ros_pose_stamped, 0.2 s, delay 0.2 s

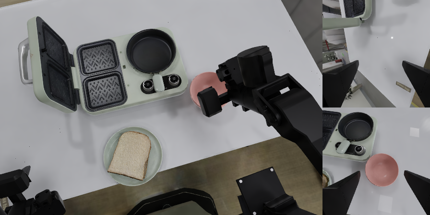R 363 -216 176, 59 12 -80, 20 -98 0, 84. L 232 301 148, 73 3 -69, -69 -3 -73, 86. Camera 148 -2 766, 31 -7 -95, -23 -97 -1
right_pose: {position: {x: 0.3627, y: -0.2161, z: 0.1763}, orientation: {x: -0.944, y: -0.098, z: -0.313, w: 0.032}}
right_gripper: {position: 0.0844}
left_pose: {position: {x: 0.2316, y: 0.3014, z: 0.1484}, orientation: {x: -0.663, y: 0.636, z: -0.275, w: 0.284}}
left_gripper: {position: 0.0859}

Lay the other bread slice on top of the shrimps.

right_pose: {position: {x: 0.3627, y: -0.2160, z: 0.1764}, orientation: {x: -0.944, y: -0.097, z: -0.313, w: 0.032}}
right_gripper: {position: 0.0860}
left_pose: {position: {x: 0.2315, y: 0.3054, z: 0.1492}, orientation: {x: -0.667, y: 0.627, z: -0.282, w: 0.287}}
left_gripper: {position: 0.0857}
